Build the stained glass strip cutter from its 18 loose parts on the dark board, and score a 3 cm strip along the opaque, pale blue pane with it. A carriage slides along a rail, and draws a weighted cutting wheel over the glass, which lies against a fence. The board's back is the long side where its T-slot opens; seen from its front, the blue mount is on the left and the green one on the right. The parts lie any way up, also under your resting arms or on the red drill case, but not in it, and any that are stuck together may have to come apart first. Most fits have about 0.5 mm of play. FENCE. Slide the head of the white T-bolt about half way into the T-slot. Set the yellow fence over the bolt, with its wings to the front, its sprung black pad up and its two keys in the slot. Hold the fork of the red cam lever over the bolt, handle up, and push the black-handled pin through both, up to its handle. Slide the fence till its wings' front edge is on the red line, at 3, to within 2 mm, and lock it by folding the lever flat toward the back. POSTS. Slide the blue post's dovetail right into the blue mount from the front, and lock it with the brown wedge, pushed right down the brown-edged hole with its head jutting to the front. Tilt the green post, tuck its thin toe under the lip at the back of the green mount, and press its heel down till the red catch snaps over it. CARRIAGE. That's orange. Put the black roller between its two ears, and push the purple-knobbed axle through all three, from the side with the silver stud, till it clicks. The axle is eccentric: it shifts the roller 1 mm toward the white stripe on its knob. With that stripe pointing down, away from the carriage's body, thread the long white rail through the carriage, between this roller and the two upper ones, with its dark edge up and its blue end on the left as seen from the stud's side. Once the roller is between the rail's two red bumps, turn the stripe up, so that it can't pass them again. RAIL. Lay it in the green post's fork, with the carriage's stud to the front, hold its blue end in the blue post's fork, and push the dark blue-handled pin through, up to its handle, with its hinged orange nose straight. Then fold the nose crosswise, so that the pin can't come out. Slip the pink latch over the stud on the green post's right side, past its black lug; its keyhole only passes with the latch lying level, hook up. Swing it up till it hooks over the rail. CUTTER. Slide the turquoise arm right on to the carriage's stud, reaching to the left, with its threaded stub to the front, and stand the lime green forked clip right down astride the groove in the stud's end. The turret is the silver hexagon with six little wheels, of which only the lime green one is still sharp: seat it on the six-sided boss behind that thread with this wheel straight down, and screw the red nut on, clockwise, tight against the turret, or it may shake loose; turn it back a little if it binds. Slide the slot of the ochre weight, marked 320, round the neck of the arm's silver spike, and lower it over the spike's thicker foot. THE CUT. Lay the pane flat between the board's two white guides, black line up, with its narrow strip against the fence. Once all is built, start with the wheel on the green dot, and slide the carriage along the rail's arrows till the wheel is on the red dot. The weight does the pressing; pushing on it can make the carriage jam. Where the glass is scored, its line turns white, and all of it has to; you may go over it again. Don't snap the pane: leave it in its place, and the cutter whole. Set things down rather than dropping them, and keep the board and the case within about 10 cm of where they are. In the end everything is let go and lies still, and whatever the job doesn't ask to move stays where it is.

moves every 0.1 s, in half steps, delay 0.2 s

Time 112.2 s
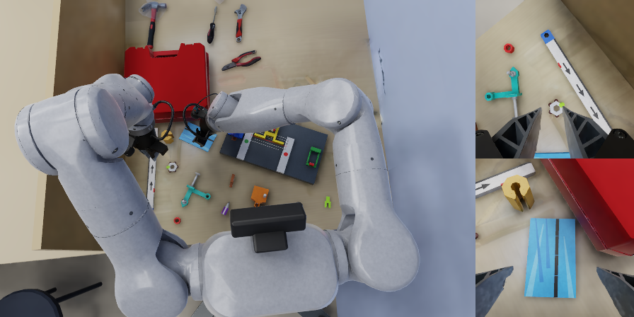C573 R467748355462591518542500591082e553643324 L435723322498596473414512550021e444597292

R493530493
R493524495
R495522493
R497518495
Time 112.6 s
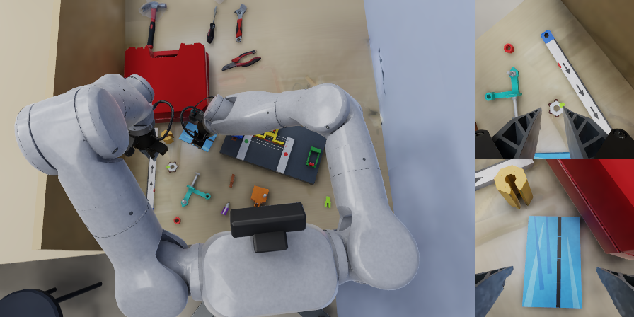C573 R465753354463591517543501590082e549647323 L435723322498596473414512550021e444597292

R499518496498500498500
R499516496
R497516493
R499512494
